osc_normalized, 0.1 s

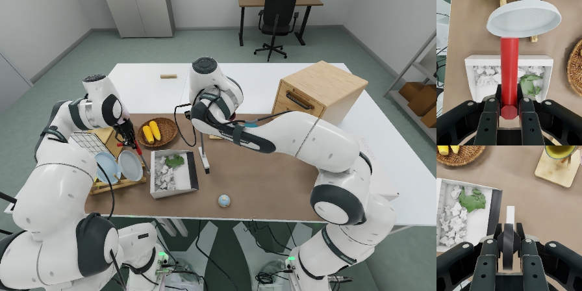R 479 118 394, 35 17 -92, 36 -93 -4, 20. L 401 427 306, 0 0 -100, 97 24 0, 20. Camera -129 9 965, 63 3 -78, 3 -100 -2

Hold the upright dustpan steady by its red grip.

[0.090, -0.170, 0.000, 0.005, 0.000, 0.064, 0.99, 0.000, 0.000, 0.000, 0.000, 0.000, 0.000, 0.99]
